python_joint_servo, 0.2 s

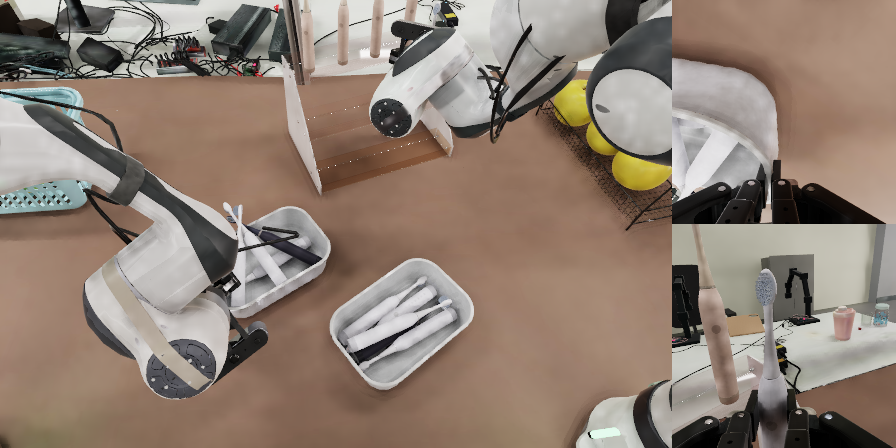R joints 48 33 -22 -105 -104 135 143, 741 -288 236, 91 -34 -25, -36 -93 -3, 24. L joints -23 28 -49 -139 83 115 4, 266 153 62, 65 18 -73, -52 81 -27, 7. Camera -111 -69 769, 59 -1 -80, -2 -100 0
right.servo_j([0.842, 0.572, -0.385, -1.827, -1.817, 2.356, 2.496])
right.gripper.move(0.024)
left.servo_j([-0.406, 0.494, -0.860, -2.431, 1.456, 2.010, 0.066])
left.gripper.move(0.007)

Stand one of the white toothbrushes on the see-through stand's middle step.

right.servo_j([0.838, 0.623, -0.391, -1.779, -1.849, 2.359, 2.491])
right.gripper.move(0.000)
left.gripper.move(0.000)
